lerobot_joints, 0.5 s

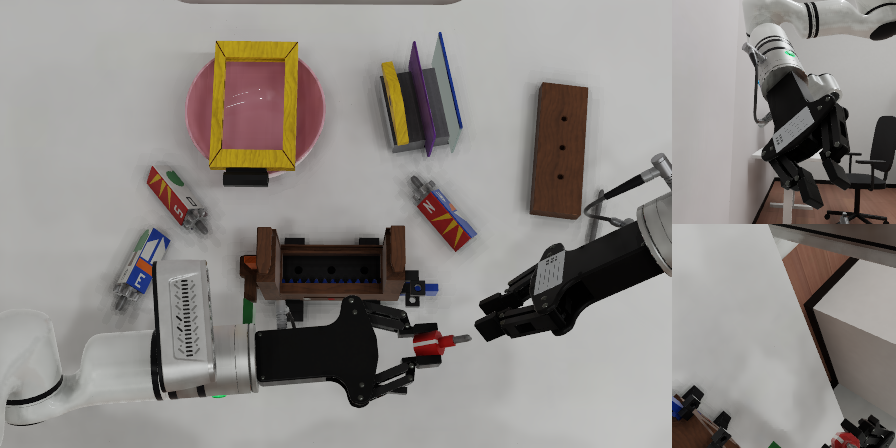R joints 45 76 -123 -53 -54 -90 -48, 284 -121 249, -28 74 -60, -71 26 66, 20. L joints -27 -109 139 42 18 67 315, 266 -67 209, 9 -100 -4, -99 -9 6, 19. Camera 165 5 950, 27 0 -96, 0 -100 0
{"right_j1.pos": 44.7, "right_j2.pos": 76.3, "right_j3.pos": -122.6, "right_j4.pos": -53.4, "right_j5.pos": -54.5, "right_j6.pos": -90.2, "right_j7.pos": -48.2, "right_grip.pos": 32, "left_j1.pos": -26.6, "left_j2.pos": -109.4, "left_j3.pos": 139.2, "left_j4.pos": 42.5, "left_j5.pos": 18.0, "left_j6.pos": 67.2, "left_j7.pos": 314.9, "left_grip.pos": 31}

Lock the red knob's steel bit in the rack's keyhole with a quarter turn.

{"right_j1.pos": 61.0, "right_j2.pos": 84.0, "right_j3.pos": -125.7, "right_j4.pos": -40.2, "right_j5.pos": -63.5, "right_j6.pos": -84.6, "right_j7.pos": -57.8, "right_grip.pos": 100, "left_j1.pos": -22.2, "left_j2.pos": -96.3, "left_j3.pos": 138.4, "left_j4.pos": 47.1, "left_j5.pos": 16.2, "left_j6.pos": 76.3, "left_j7.pos": 312.2, "left_grip.pos": 0}
